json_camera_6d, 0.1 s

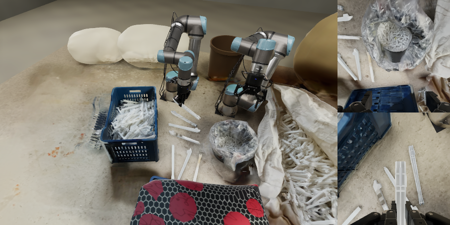R 83 -56 1198, -2 71 71, 76 -45 48, 16. L 398 -33 941, -16 93 34, 93 26 -25, 87. Camera 1066, 0 -69 -72
{"right": {"position": [0.083, -0.056, 1.198], "rotation": [-0.655, -0.545, 0.523, 0.755, -0.452, 0.475], "gripper": 0.016}, "left": {"position": [0.398, -0.033, 0.941], "rotation": [0.322, -0.275, 0.906, 0.933, 0.257, -0.253], "gripper": 0.087}}

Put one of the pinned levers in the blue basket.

{"right": {"position": [-0.017, -0.076, 1.161], "rotation": [-0.374, -0.660, 0.651, 0.927, -0.257, 0.272], "gripper": 0.000}, "left": {"position": [0.398, -0.033, 0.941], "rotation": [0.322, -0.275, 0.906, 0.933, 0.257, -0.253], "gripper": 0.087}}
